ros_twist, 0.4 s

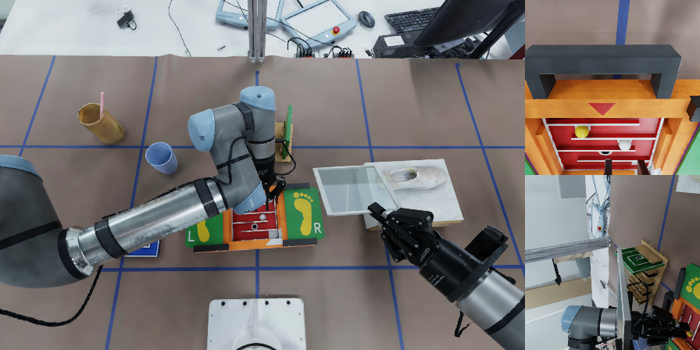R 298 -229 337, 75 53 -39, -45 -2 -89, 6. L 369 -17 96, -57 -3 -82, 5 -100 0, 28. Camera 191 -3 820, 35 -2 -94, -2 -100 2

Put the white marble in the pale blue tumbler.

right_twist: {linear: {x: 0.000, y: 0.000, z: 0.000}, angular: {x: 0.00, y: 0.00, z: 0.00}}
right_gripper: {position: 0.000}
left_twist: {linear: {x: -0.027, y: -0.009, z: -0.026}, angular: {x: 0.00, y: 0.00, z: 0.00}}
left_gripper: {position: 0.028}
